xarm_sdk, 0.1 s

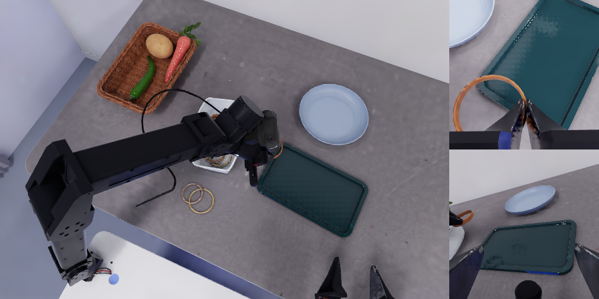R 232 -249 138, 95 27 -18, 20 -93 -32, 88. L 401 -7 107, 28 -60 -75, -90 -43 1, 3. Camera 133 -7 784, 33 15 -93, 39 -92 0
right.set_servo_cartesian([231.7, -249.2, 137.8, -120.2, -68.4, -45.9])
right.set_gripper_position(850)
left.set_servo_cartesian([400.5, -7.5, 106.9, 179.6, -41.1, -64.3])
left.set_gripper_position(33)

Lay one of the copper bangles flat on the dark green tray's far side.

left.set_servo_cartesian([405.0, -41.6, 102.0, 179.5, -41.6, -62.8])
left.set_gripper_position(0)
